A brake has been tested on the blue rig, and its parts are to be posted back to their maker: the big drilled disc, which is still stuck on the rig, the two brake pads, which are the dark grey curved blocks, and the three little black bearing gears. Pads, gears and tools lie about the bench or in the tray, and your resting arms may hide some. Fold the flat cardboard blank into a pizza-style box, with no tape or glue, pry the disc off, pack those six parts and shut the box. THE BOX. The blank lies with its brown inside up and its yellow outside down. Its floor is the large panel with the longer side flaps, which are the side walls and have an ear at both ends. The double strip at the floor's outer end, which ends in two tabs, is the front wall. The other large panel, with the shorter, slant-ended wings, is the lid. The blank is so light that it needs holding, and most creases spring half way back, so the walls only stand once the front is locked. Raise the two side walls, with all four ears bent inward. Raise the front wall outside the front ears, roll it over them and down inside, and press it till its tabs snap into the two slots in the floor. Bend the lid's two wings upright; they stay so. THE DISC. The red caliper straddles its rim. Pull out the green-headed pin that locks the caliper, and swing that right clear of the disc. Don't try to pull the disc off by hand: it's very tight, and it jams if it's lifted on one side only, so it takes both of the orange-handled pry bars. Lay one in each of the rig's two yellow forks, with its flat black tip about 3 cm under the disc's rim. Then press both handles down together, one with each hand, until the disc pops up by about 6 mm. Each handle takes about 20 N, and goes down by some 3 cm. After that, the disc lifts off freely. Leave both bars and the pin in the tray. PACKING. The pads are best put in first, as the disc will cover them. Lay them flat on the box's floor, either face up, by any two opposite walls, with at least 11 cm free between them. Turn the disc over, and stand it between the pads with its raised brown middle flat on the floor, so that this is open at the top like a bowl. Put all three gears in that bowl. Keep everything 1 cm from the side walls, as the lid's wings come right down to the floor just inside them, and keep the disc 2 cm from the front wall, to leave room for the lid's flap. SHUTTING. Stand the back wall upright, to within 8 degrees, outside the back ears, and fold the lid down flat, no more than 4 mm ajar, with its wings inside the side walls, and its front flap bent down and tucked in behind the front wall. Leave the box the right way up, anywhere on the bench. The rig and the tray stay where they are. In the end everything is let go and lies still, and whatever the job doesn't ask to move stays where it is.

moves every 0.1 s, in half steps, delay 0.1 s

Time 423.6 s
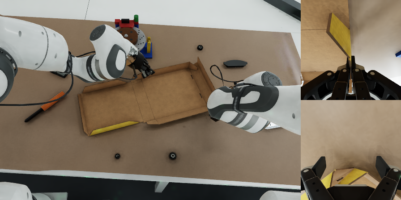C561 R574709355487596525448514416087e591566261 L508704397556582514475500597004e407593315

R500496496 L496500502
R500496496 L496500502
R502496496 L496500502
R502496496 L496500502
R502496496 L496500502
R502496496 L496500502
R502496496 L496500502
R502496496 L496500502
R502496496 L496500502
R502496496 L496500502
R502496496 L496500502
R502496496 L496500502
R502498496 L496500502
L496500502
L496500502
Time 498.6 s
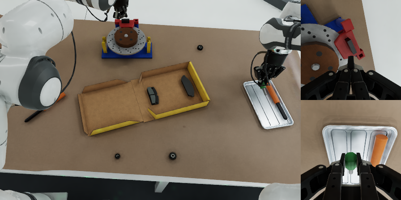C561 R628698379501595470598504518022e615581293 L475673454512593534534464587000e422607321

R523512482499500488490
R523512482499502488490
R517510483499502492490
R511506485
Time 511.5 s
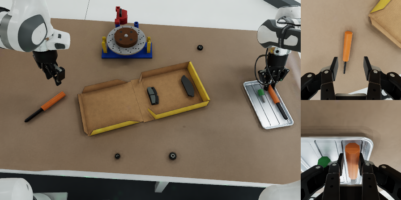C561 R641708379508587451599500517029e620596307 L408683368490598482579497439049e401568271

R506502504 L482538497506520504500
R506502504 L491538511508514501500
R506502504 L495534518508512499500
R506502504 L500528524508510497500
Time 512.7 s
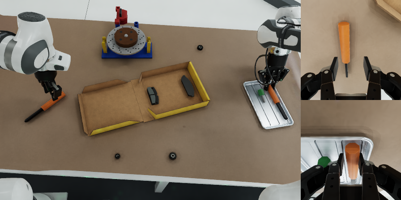C561 R641708379508587451599500517029e620596307 L403695360485597482572499431049e401568269

R506502504 L507508542506502498500
R506502504 L509506541506502498500
R506502504 L509504541506502496500
R506502504 L509504537506502496500
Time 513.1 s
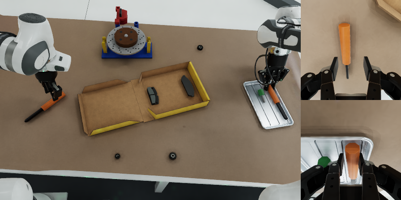C561 R641708379508587451599500517029e620596307 L403696361484597483572500430049e401568270

R506502504 L506502530
R506502504 L505502520
R506502504 L503500510
R506502504
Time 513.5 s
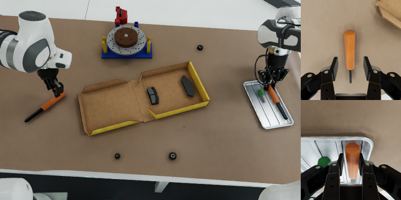C561 R641708379508587451599500517029e620596307 L404697365486598485572500430049e400569273

R506502504 L500498498
R506502504 L500496494
R506502504 L500496494
R506502504 L500496494
R506502504 L498496494
R506502504 L498496494
R506502504 L498496494
R506502504 L498496494
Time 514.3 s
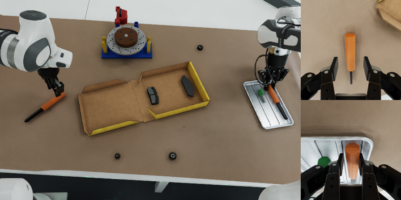C561 R641708379508587451599500517029e620596307 L404697366486598485571499430049e400569274

R506502504 L500496494
R506502504 L500496494
R506502504 L500496494
R506502504 L500496494
R506502504 L500498494
R506502504 L500498496
R506502504
R506502504
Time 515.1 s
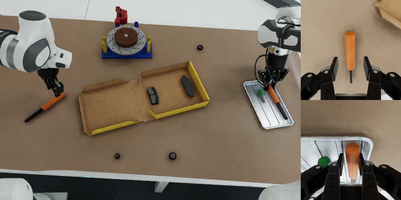C561 R641708379508587451599500517029e620596307 L404697365486598486571500430049e400569273

R506502504
R506502504
R506502504
R506502504 L500518500
R504502504 L500534502
R502502504 L498542504
L499548508
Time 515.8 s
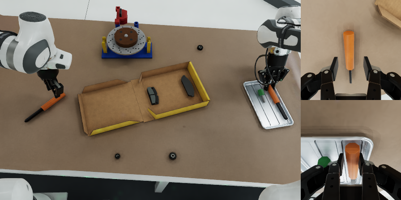C561 R641708379508587451599500517029e620596307 L404698364486598485571500430049e400569273

L499540512
L499534514
L499534516
L499536516
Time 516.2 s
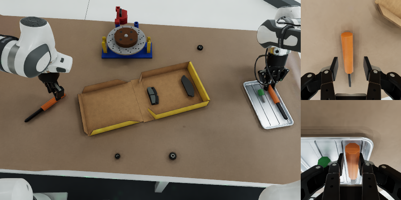C561 R641708379509587451599500517029e620596307 L404701363486598485571499429049e400569274

L499542516
L501546516
L501548516
L501550516
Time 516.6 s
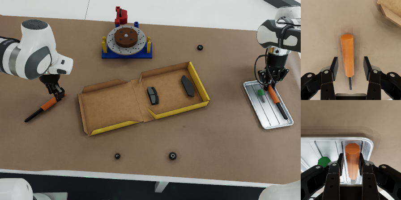C561 R641708379509587451599500517029e620596307 L404704363486598486570499429049e399570276

L501540516
L501532514
L501524514
L501520516
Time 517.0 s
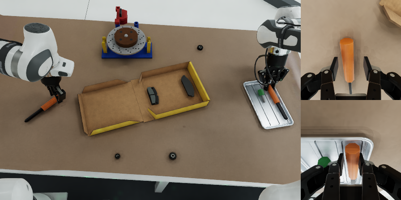C561 R641708379509587451599500517029e620596307 L404707363486598485570499429049e399570278

R502500502500498500470 L501518516500496502460
R502500502500498500470 L501518516500494502460
R502500502500500500471 L503518514500496502460
R498500500500500502477 L503514514500498500467
